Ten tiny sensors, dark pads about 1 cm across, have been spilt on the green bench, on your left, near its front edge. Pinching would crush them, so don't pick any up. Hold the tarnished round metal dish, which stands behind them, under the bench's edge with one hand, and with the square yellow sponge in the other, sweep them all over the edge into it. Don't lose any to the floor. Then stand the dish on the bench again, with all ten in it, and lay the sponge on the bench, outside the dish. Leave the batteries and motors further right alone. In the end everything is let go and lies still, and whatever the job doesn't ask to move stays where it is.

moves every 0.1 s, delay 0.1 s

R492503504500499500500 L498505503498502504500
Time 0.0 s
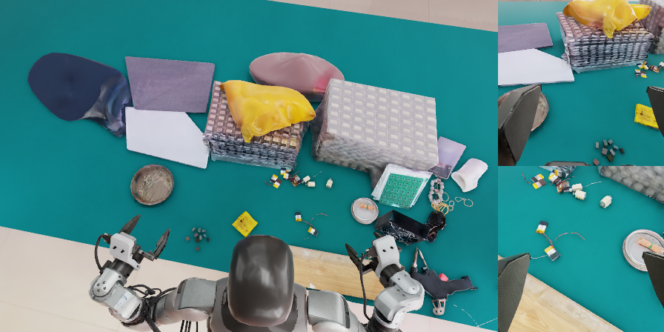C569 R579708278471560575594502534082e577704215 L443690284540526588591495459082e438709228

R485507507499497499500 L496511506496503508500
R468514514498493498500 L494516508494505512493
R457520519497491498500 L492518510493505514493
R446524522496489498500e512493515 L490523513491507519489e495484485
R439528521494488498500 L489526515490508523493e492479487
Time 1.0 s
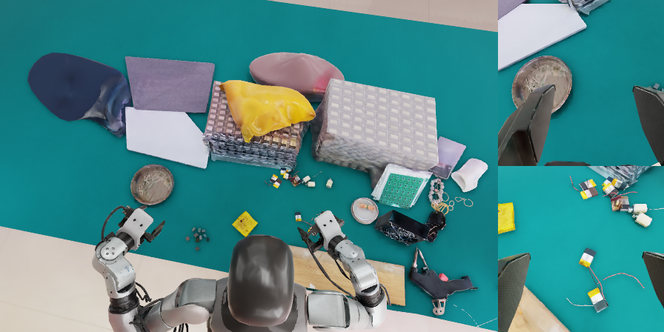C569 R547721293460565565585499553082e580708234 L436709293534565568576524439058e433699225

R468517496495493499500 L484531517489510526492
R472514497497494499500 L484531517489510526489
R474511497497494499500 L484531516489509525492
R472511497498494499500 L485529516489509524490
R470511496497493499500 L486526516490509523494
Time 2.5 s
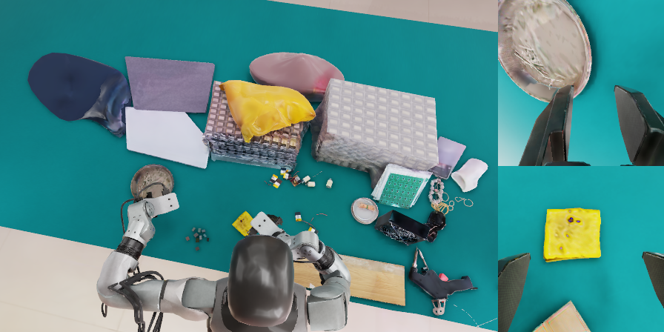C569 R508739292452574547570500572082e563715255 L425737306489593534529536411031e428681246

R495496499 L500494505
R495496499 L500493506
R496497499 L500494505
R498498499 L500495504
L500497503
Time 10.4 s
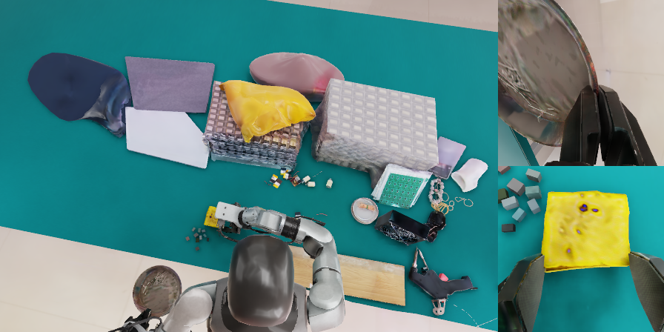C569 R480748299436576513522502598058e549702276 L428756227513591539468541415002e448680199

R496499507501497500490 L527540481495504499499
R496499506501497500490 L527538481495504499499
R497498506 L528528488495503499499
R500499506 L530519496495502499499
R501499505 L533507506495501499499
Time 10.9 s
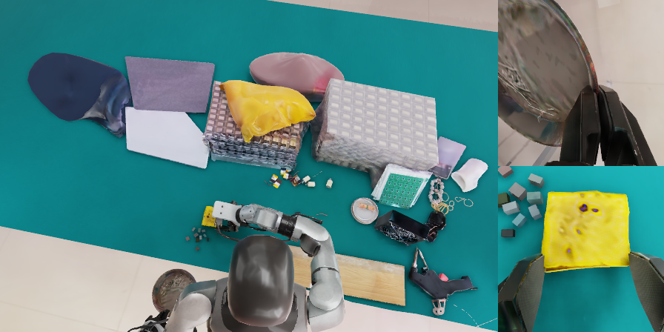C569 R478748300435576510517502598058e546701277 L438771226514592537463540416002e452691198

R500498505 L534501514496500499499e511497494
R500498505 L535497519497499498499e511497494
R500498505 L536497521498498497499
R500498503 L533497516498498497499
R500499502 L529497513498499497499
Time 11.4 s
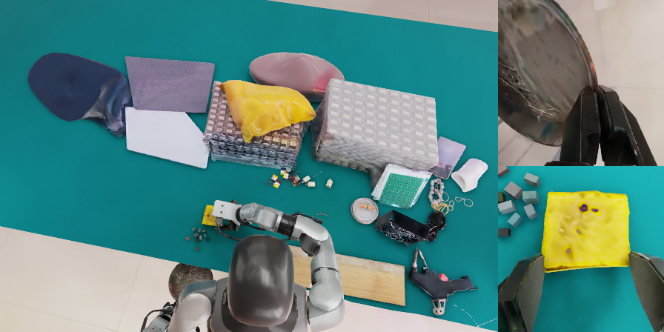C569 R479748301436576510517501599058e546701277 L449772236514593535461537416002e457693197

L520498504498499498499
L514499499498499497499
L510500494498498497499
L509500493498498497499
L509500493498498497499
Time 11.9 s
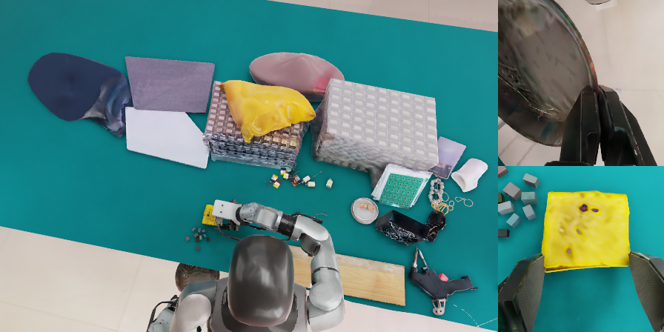C569 R478748301436576511517501599058e546701277 L453772240514593535460537416002e459695197

L509500493498498497499
L507500494
L504500496
L502500498
hold
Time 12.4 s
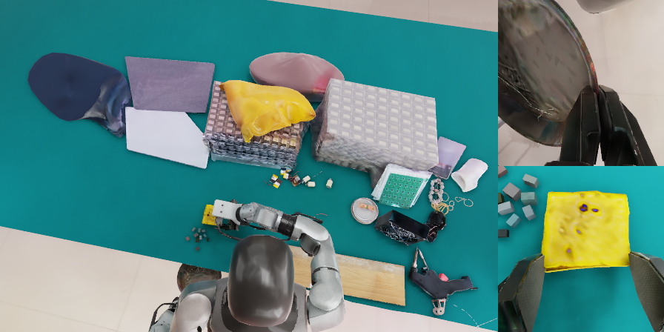C569 R478748301436576511517501598058e546701277 L455772238515593534462537415002e459694196

hold
hold
R500506498
R499512496
R499517490
R499520486
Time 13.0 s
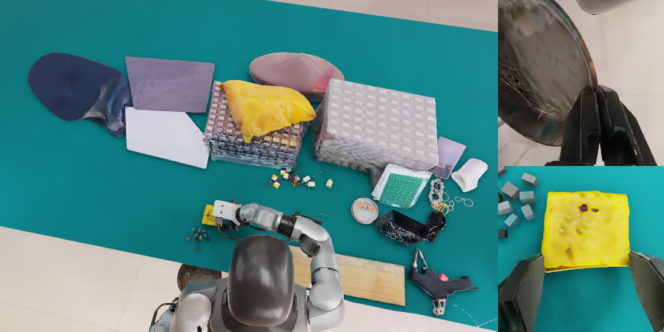C569 R478749300435575511517501598058e546702276 L455772238515593534463537415002e460694196

R498513478500498499490
R495507470501496500490
R495503465500495499490
R496503463499495499490
R497502464499495499490
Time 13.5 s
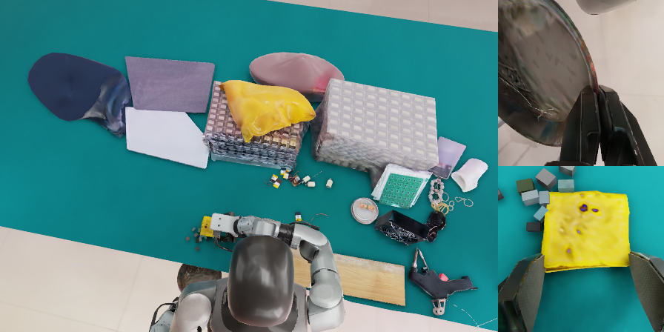C569 R476753291435575510514499599058e547706273 L455772238515593533463537415002e460694196

R497502463499495499490
R497502466499495499490
R498502469499496499490
R499503472498496500490e499511489
R499503474498497500490e499511489
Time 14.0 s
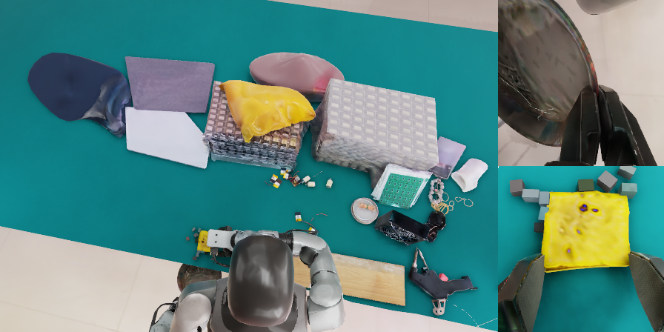C569 R475753279435575506509499600058e547709270 L455772238515593533463537415002e460694196

R499501478500497500490
R499501479500497499490
R499501478500497499490
R499502477499497499490
R500502477499497500490
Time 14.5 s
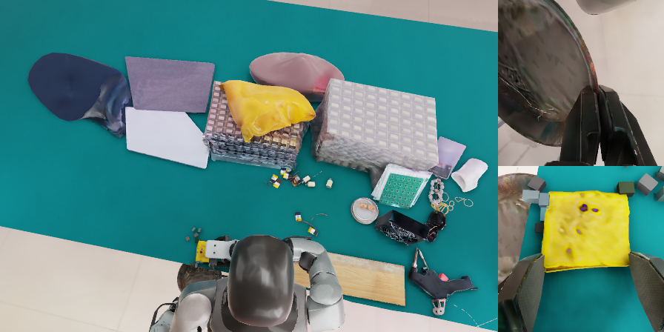C569 R474753272435575505506499600058e546712267 L455772238515593533463537415002e460694196

R501502477498497500490
R500502477
R500502478
R500502482
R501502486
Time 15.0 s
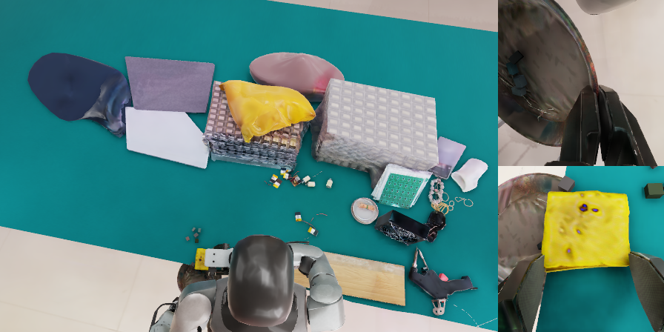C569 R474753266434575504505499600058e546714265 L455772238515593533463537415002e460694196

R502494490
R503487492
R501483498
R499483505499500500490
R496490518499502500490
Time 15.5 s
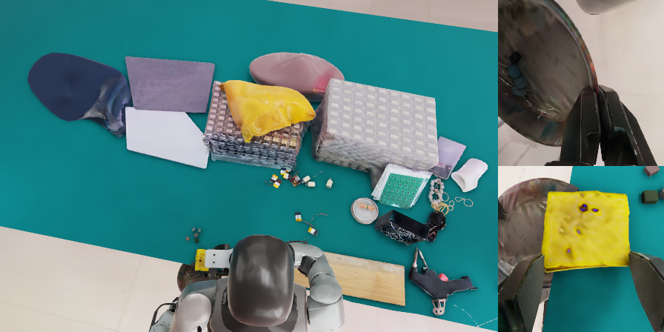C569 R474750266435575504504499600058e545713265 L455772238515593533463537415002e460694196

R493496528498503500490
R490501541497504500490
R487502550498505500490
R486502553498506500490
R487503551498506501490
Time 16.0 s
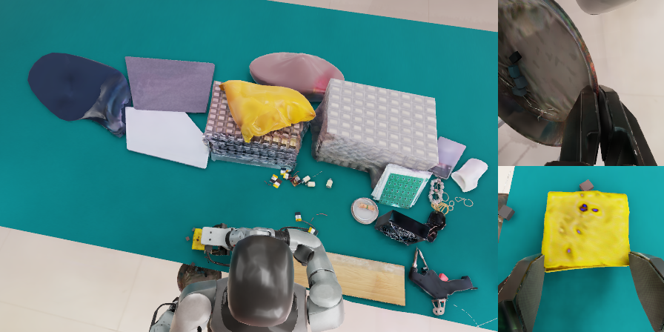C569 R471747283435576507510499600058e542706272 L455772238515593533463537415002e460694196

R490504546498506501490
R491504542499505500490
R493503533499504500490
R496503526500503500490
R500503515
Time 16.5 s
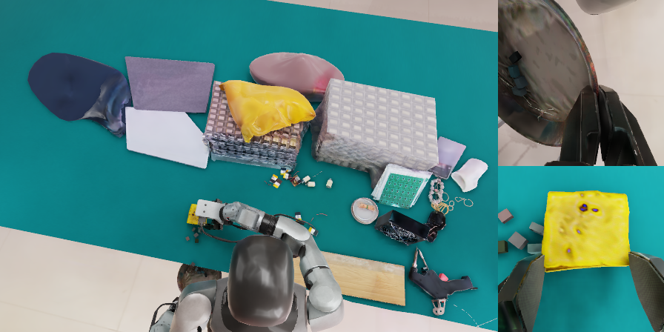C569 R466747302435576511517500599058e534699276 L455772238515593533463537415002e460694196

R500502506
R500502501
hold
hold
hold
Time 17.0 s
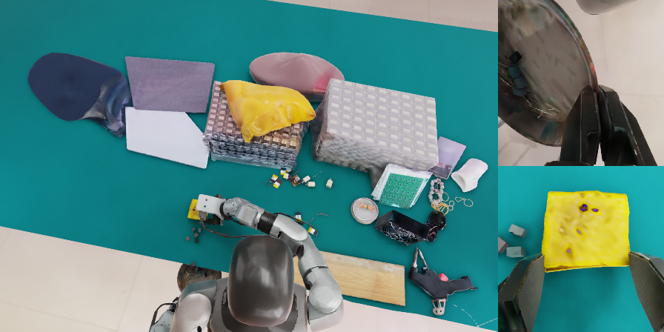C569 R466747305435575512518500598058e532699276 L455772238515593533463537415002e459694196

hold
R500507497 L495500501
R500514495 L490500501
R499518490 L483500502
R499519487 L479500504
R498512478500498499490 L479499505
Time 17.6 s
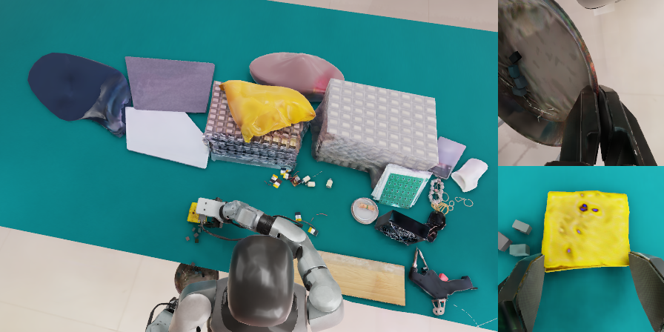C569 R466751303435575511517500598058e532700275 L452772238516593533463536415002e457694197

R496506471500496499490 L481499504
R495502465500495499490 L488499503
R496502464499496499490 L493500503
R497501464499496500490 L496500503
R498501465499496500490 L497500503
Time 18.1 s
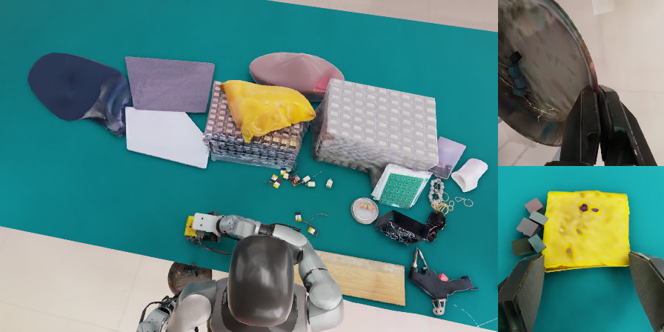C569 R464753292435576509513499599058e533704272 L447772238516593533463536414002e454694199

R498501469499496500490 L497499502
R498502471499497499490 L497499502
R499502474499497499490 L498499502
R498501474498497500490
R499501476498497500490e500510490
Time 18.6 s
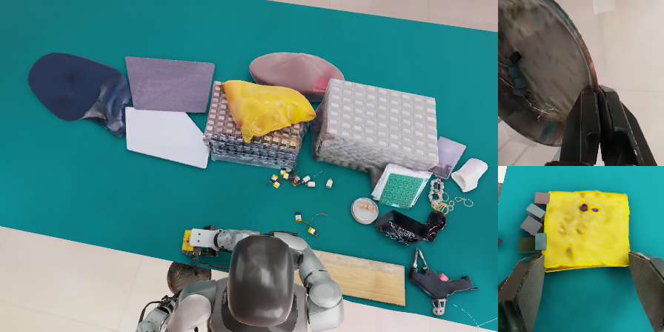C569 R462753280435576506508498600058e534708269 L447772239516593533463537415002e454694199

R499501477e499510489
R499500480500498500490
R499500481
R499501481500498500490
R499501480
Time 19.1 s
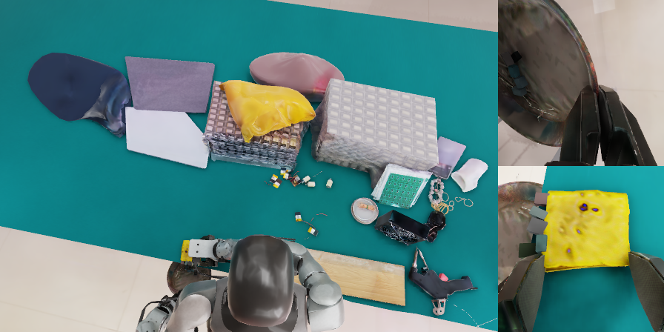C569 R462753272435576504505500600058e534711266 L447772239515593533463537415002e454694199

R499500480
R499500479
R499500484
R500500490
R501492494
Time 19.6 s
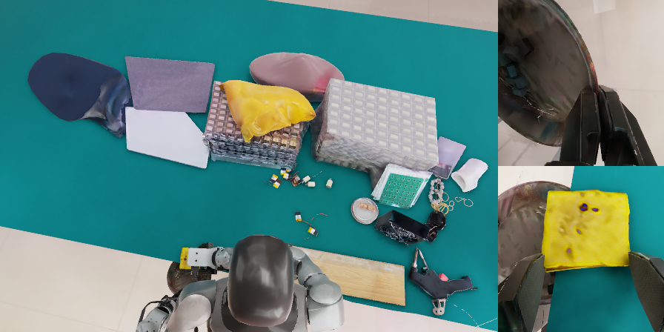C569 R461753267435576504505499600058e533713264 L447772239515593533463537415002e454694199

R502484495
R509481502
R516483507
R529490516498502500490
R538494522498503501490
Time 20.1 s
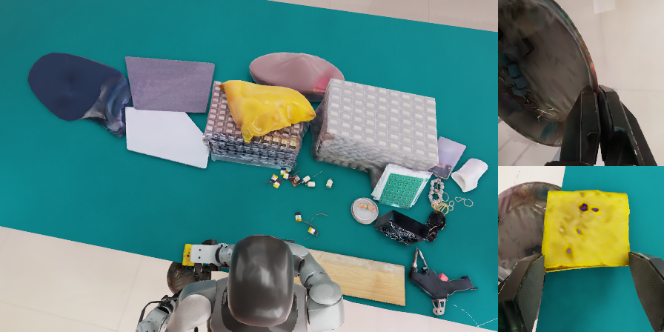C569 R466748270435576505505498600058e537711266 L447772239515593533463537415002e454694199

R548497528498504501490
R550496530498504502490
R550495532498504503490
R549494533498504503490
R545495531498504503490
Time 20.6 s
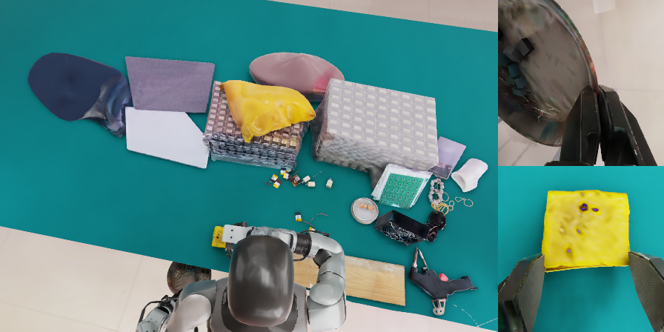C569 R490748285438578509513499599058e558708269 L447772239515593533463537415002e454694199

R541495530499503504490e534487490
R529502523500502503490e521496489
R521510518501502502490
R510515509
R507519505
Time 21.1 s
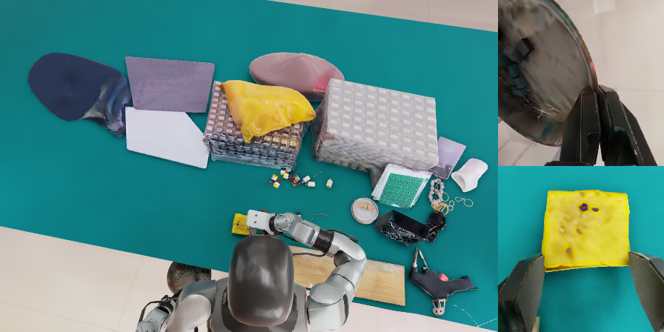C569 R504749294435575510516500599058e569703266 L447772239515593533463537415002e454694199

R504514500
R502508498
R502504498
R502503498
R502503498
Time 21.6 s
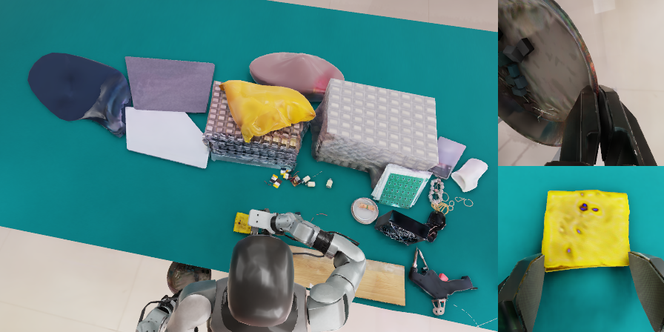C569 R505753295435575511517500599058e569704264 L447772239515593533463537415002e454694199

R502503498
R502502499
hold
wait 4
R500500500500500501525 L495500493
R500500500500500501525 L490501485
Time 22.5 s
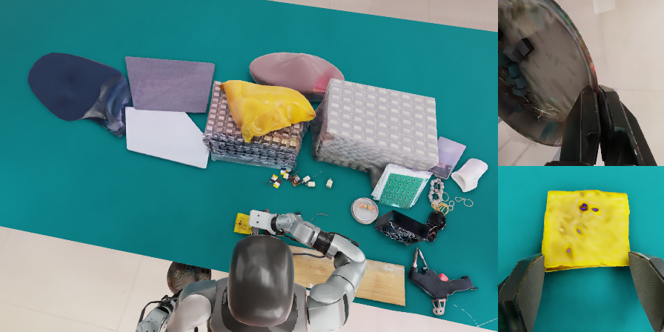C569 R505753295435575511517500599061e570705264 L447772239516593534463537415002e453694199

R500500500500501500517 L483502473
L479502465
L476501462
L476500462
R504493500 L477491469
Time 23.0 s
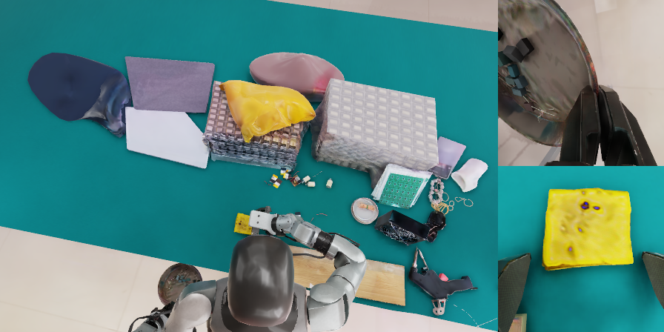C569 R505754294435575511517501598081e570704264 L439772229516592535463539415002e451691199

R509487499 L479483476499499501499
R521477496 L480469487499498500499
R528471493 L480461494500497500499
R540467490 L481454501501496500499
R544464488 L481453505502495500499
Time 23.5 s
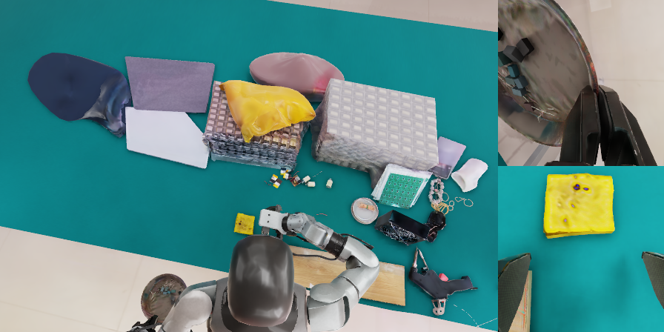C569 R515747294437576513519499598081e577698260 L430761222515593533464536414002e447682200

R544465489500498503500 L483458512502494500499
R538465490500498504500 L484464519503493500499
R527472494501498504500 L490476532502492500499e494483508
R519478496501499503500e509483482 L493485540501490501499e493489508
R507487499501499503500e503494491 L498493550502488500499
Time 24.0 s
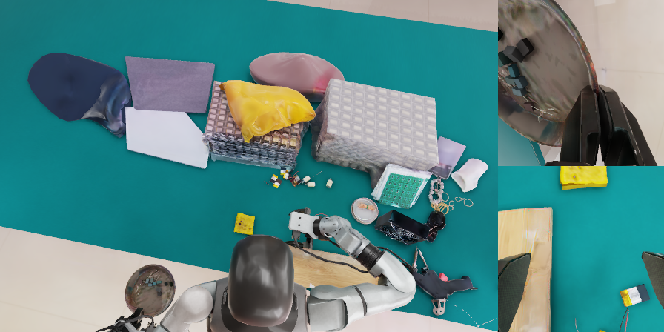C569 R534735289436576511518501598081e589684249 L424746229513593535471538412002e445671202

R504492501 L498496554502486501499
R501496503 L499498559501485501499
R502498502 L499498563501484501499
R501499501 L499499563501483500499
R502499501 L499499562501483500499
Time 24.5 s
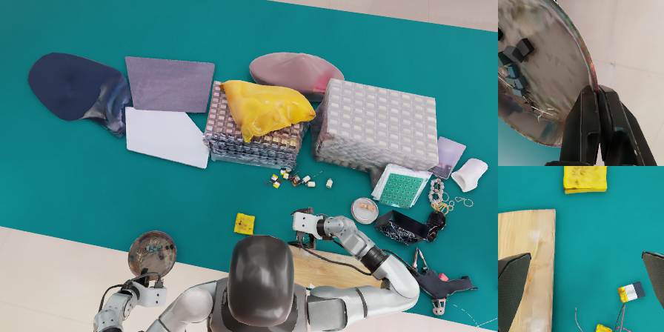C569 R535732289434575511517500598081e589683247 L426745252507592538484539409002e440672206

R502499501 L499500559500483500499
L499500558499483500499
L498505549499484500499
L498510541498485500499
L497519524498488501499
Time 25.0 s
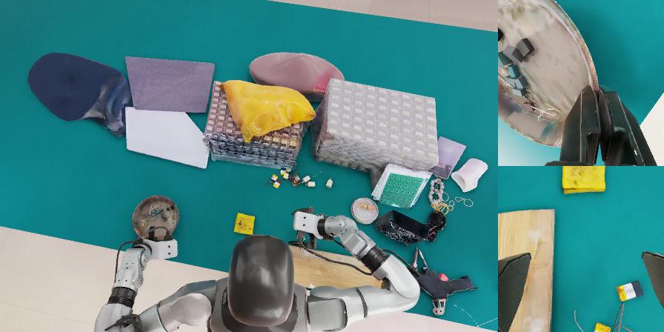C569 R535732289434575512518500598081e589683247 L428745282499591541504541409002e431681221

L497523513498491501499
L496522502498494501499
L496516501499497501499
L496508500e501508501
L496503502e501506499
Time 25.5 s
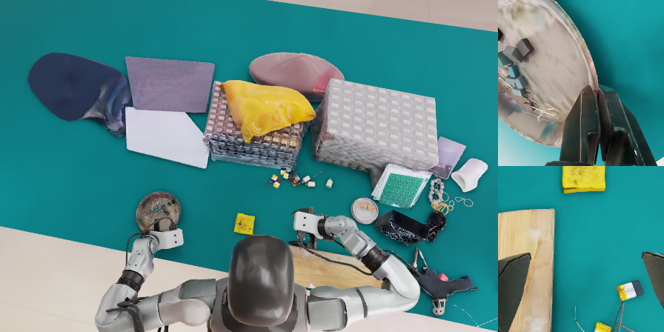C569 R535732289434575512518501598081e589683246 L429753287496592538513538409002e428685230

L496501500
L496500501
L496500501
L496500502
L497500501
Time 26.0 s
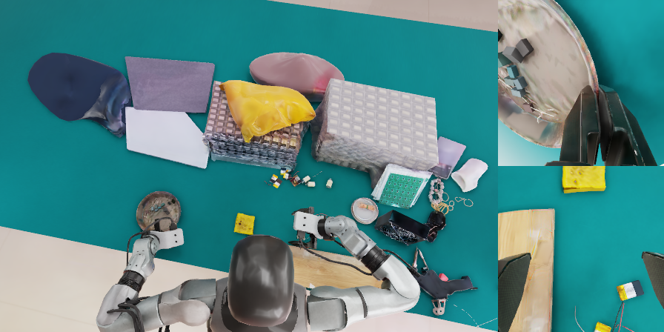C569 R535732289434575512518501598081e589683246 L429753287496592539513539409002e428686230

L497500500
L498500500
L498500501
L498500501
L498500500
L498500500
L498500500
L498500501
L498500501
L498500500500500501519
L498500500500500501519
L498499501501500501514
